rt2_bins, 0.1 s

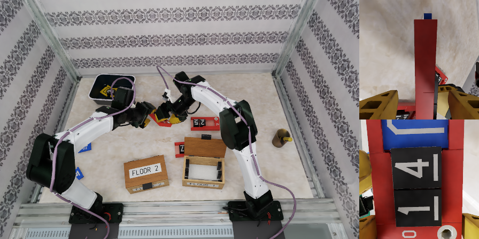R 349 42 117, -25 69 -68, 32 -61 -73, 70. L 372 102 131, 48 -50 -72, 51 -51 69, 44. Camera -167 -41 893, 56 2 -83, -1 -100 -3

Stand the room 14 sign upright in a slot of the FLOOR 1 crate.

0 127 128 127 127 129 128 93 128 128 128 128 128 128 134
